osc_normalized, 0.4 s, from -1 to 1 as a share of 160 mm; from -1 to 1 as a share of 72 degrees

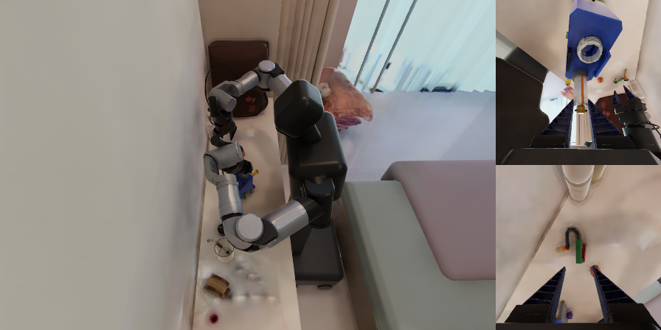R 356 -286 92, 5 -5 -100, -78 -63 0, 55. L 258 -26 216, -21 -46 -86, 90 -43 1, 30. Camera 231 654 1118, 1 -61 -79, -100 -1 0

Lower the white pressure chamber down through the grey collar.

[-0.001, 0.003, -0.001, 0.000, 0.000, 0.000, -0.07, 0.004, 0.001, -0.198, 0.000, 0.000, 0.000, 1.00]
